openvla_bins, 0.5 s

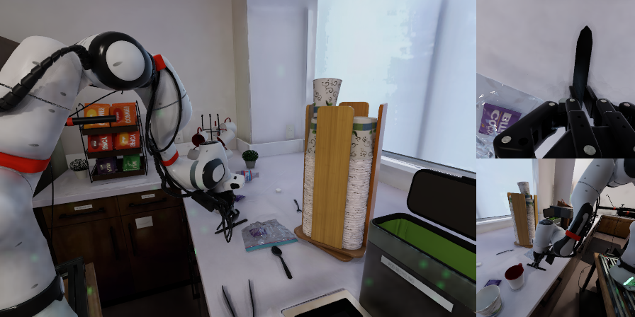R -29 257 927, 19 91 36, -58 -20 79, 16. Camera 512, -4 -96 -27

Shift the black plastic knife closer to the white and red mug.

137 94 126 128 129 128 0
